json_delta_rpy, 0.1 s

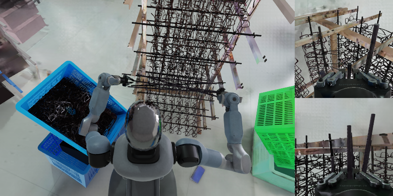R 517 -575 729, 72 -19 -67, -66 10 -74, 13. L 649 92 694, 51 -58 -63, 72 -11 69, 17. Camera -199 -2 1676, 57 -2 -82, 0 -100 2

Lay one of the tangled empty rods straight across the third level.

{"right": {"position": {"x": -0.8, "y": 1.2, "z": 12.0}, "rotation": {"roll": -0.1, "pitch": -2.0, "yaw": 0.4}, "grip": 0.00}, "left": {"position": {"x": -2.7, "y": 2.0, "z": 15.4}, "rotation": {"roll": -0.2, "pitch": -1.9, "yaw": 0.3}, "grip": 0.00}}
